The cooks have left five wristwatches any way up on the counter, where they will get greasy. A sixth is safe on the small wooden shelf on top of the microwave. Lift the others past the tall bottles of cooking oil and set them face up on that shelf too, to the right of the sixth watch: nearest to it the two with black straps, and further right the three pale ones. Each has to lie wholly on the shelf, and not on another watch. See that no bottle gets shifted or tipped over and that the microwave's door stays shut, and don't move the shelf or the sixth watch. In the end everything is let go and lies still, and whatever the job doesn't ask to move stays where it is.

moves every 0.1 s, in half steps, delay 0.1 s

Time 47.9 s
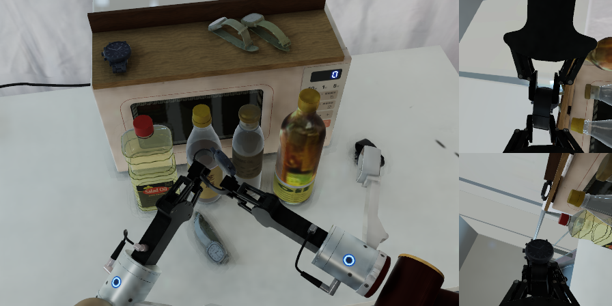C553 R500643342416489552504596528021e635639276 L494640349552456573520590540023e413637236

L500500500500500500516
hold
hold
hold
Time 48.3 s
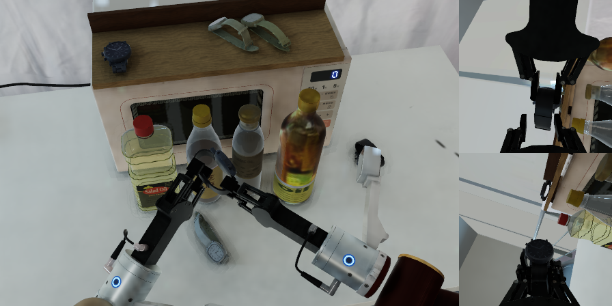C553 R500643342416489553504596528021e635639276 L494640349552456573520589540040e413637236

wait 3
L495506493
L488510484
L478522467
L472530454
R491494521507502491490 L456516457
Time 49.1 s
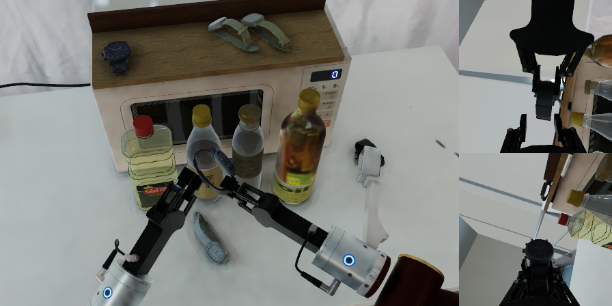C553 R500643342416489553504596528021e635639276 L490642344552455573520589541040e411636233

R480486542515502482490 L444496466498502498500
R480480544515500482490 L449488477
R482482542515500482490 L450480481
R482486544515502480490 L446468480500500502500
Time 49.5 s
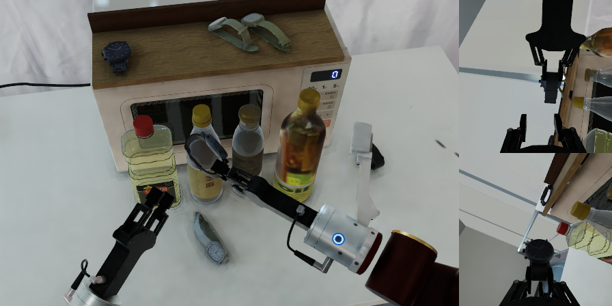C553 R497641349415494552516592536021e632637281 L479642338552455573521589539040e407630226

R482482544515502482490 L442464480
R479478550517502478490 L469476490
R475478559520502473490 L492490497
R475470561522502471490 L502496498
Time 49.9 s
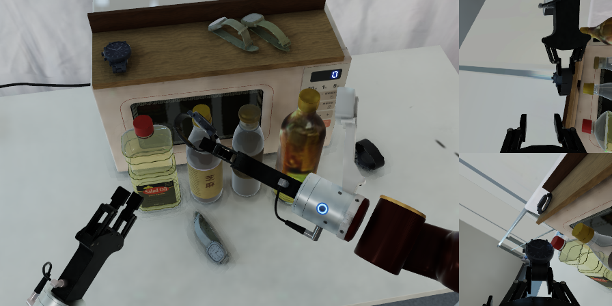C553 R493639358415502553531584546021e627633288 L471637335552456573520590540040e403624220

R477470561522502471490e462476537
R477470559522502471490e461476535
R479470560520502471490
R478468557522502471490
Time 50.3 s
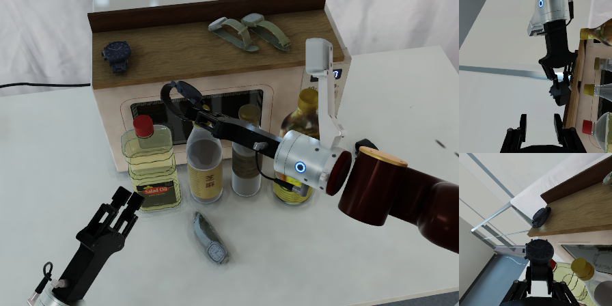C553 R488634370417513555548566557021e620627296 L471637335552456573520590540040e403624220

R478468557522502471490
R476470555522502471490
R475466559522504471490
R475468559522502471490
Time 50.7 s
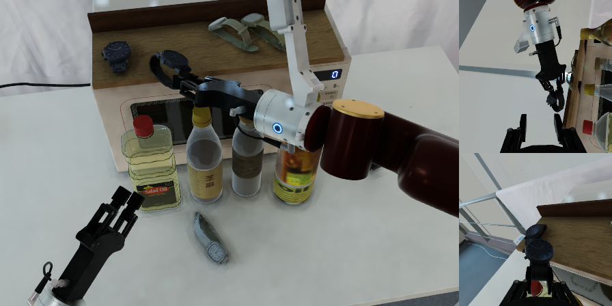C553 R483629381422522558561544565021e611619303 L471637335552456573520590540040e403624220

R475468559522502471490
R486478538512502484490e464480513
R488482531512502486490e468484510
R487488536513502482490
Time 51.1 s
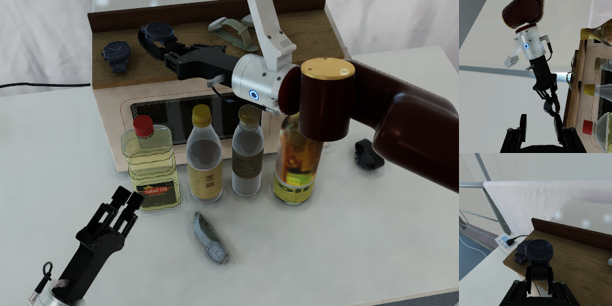C553 R479624390426527562568524569021e602612307 L471637335552456573520590540040e403624220

R485484534513500482490
R493486521509500491490
R497496520507502493490
R495502521505502491490
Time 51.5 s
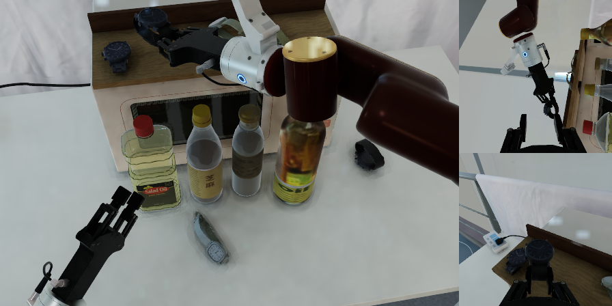C553 R477623396430530565570511571021e596607309 L471637335552456573520590540040e403624220

R495498521505502493490
R497496520507502493490
R497500518505500493490
R496500516505500495490
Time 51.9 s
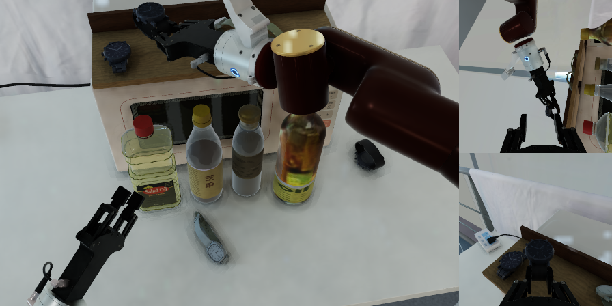C553 R475623399431531566570505571021e593605309 L471637335552456573520590540040e403624220

R499500518505502495490
R498500512503500494490
R499498508
R501498504
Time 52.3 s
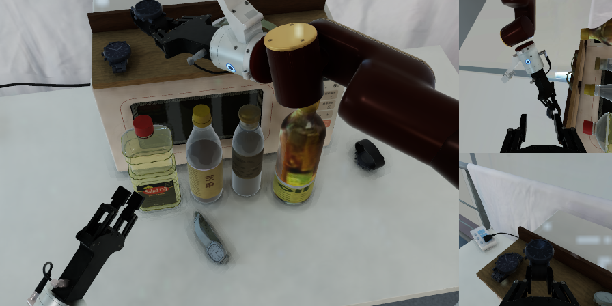C553 R475622402432532566570501571021e590604310 L471637335552456573520590540040e403624220

hold
hold
R501506504
R501510504
R499512504
